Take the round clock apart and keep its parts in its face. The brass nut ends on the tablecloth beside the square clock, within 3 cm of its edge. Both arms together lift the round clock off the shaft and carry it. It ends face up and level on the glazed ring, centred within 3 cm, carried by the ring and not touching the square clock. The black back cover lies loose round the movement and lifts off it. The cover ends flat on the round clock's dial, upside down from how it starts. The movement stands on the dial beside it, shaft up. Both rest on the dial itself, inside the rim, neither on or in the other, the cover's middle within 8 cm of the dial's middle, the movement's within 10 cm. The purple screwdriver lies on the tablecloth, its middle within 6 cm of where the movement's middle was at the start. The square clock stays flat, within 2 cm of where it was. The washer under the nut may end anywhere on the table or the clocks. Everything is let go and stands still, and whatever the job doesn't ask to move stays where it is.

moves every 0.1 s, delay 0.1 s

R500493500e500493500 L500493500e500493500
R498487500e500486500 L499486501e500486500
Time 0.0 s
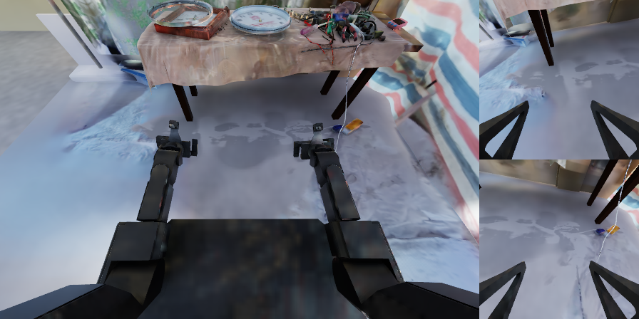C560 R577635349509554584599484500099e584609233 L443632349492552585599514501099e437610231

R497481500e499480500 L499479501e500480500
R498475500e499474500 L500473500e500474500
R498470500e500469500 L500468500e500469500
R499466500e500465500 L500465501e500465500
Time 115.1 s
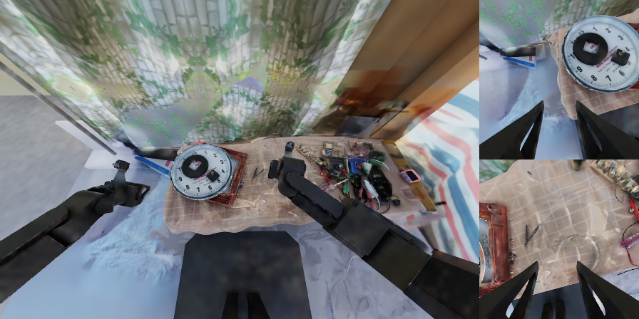C560 R539644316508595530596501472059e586596252 L406634299511583555598499482051e369560211

R533505493499513500500
R537507493499513499500
R539507494500515500500
R536508492499514500500
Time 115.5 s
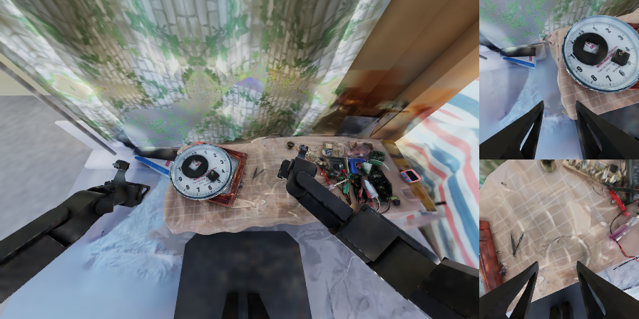C560 R549645315512595529590502457059e588597248 L406634299511583555598499482051e369560211

R538509491498514499500
R540510492498516499500
R538509492498515499500
R538510490498514499495
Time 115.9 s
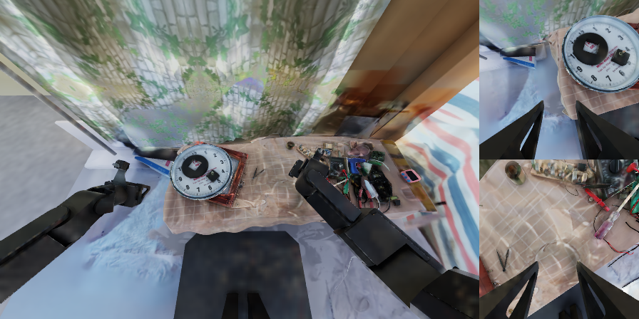C560 R561647314517595527581502441059e590597243 L406634299511583555598499482051e369560211

R541510490499516500495
R538510490498515500500
R538510490498515499500
R536509491498514499500e495504486
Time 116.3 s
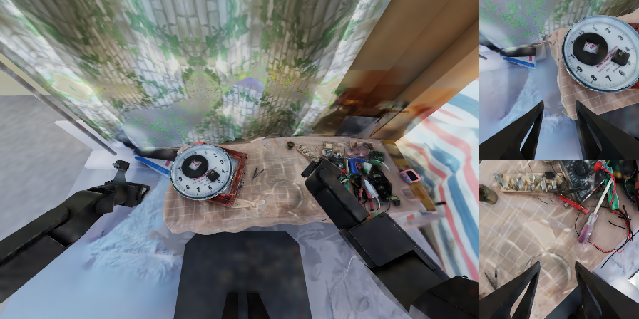C560 R574649313522595524568502427054e590598238 L406634299511583555598499482051e369560211

R534510490498514500500e493505486
R518510490498509501500
R511509491498506502500
R514507492498507501500
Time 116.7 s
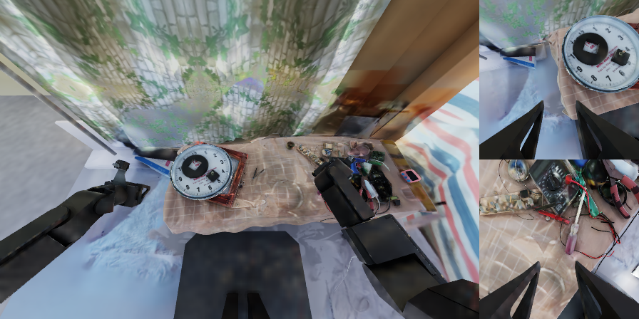C560 R585650312526594520557502418054e590599236 L406634299511583555598499482051e369560211

R516508491498508501500
R513507492499506501500e493503494
R510506494499505501500
R508507492498505501500
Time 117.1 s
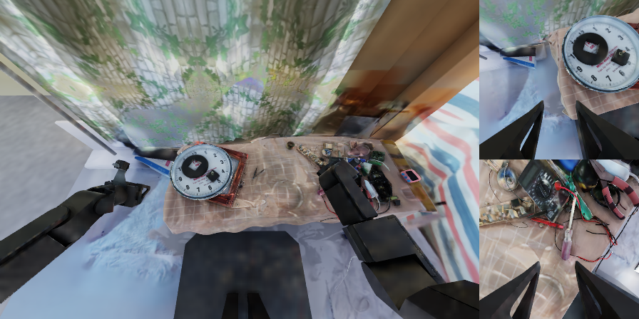C560 R590651312527594519551502414054e589599235 L406634299511583555598499482051e369560211

R508507492498505501500
R510505494499505500500
R509504494499505500500
R504504495499503501500
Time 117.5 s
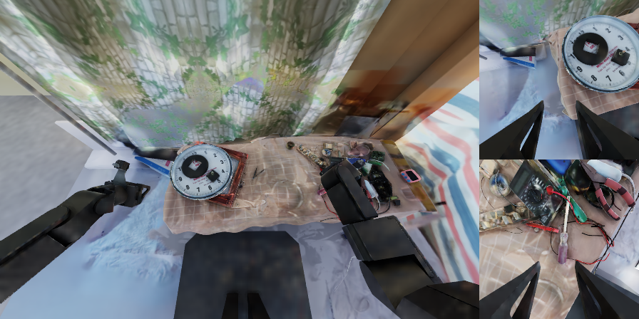C560 R593652311529594517547501412054e588599234 L406634299511583555598499482051e369560211

R502504496
R500503496e494502497
R500503496e494502497
R499504495
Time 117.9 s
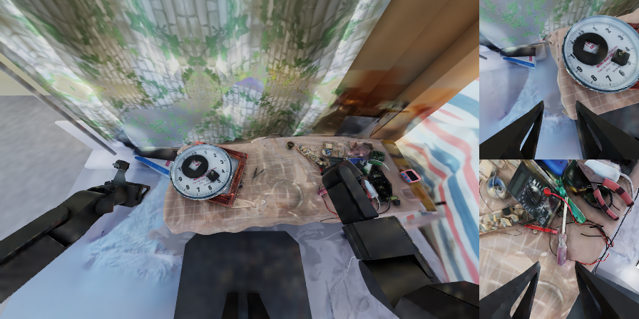C560 R594652311529594517546502411054e588600234 L406634299511583555598499482051e369560211

R501505494
R501504495
R501502496
hold
